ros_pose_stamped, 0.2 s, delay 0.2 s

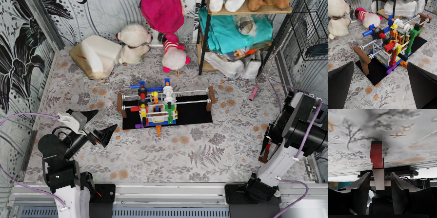R 150 -385 37, -39 24 -89, -52 -85 0, 34. L 211 222 234, 79 -62 2, -62 -79 0, 89. Camera -157 -10 963, 49 3 -87, 1 -100 -3
right_pose: {position: {x: 0.1500, y: -0.3846, z: 0.0374}, orientation: {x: -0.935, y: 0.262, z: 0.229, w: 0.063}}
right_gripper: {position: 0.0341}
left_pose: {position: {x: 0.2114, y: 0.2218, z: 0.2341}, orientation: {x: 0.663, y: -0.230, z: 0.674, w: 0.232}}
left_gripper: {position: 0.0893}

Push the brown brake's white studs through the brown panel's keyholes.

right_pose: {position: {x: 0.1513, y: -0.3832, z: 0.0360}, orientation: {x: -0.938, y: 0.257, z: 0.224, w: 0.060}}
right_gripper: {position: 0.0000}
left_pose: {position: {x: 0.2114, y: 0.2218, z: 0.2340}, orientation: {x: 0.663, y: -0.230, z: 0.673, w: 0.232}}
left_gripper: {position: 0.0902}
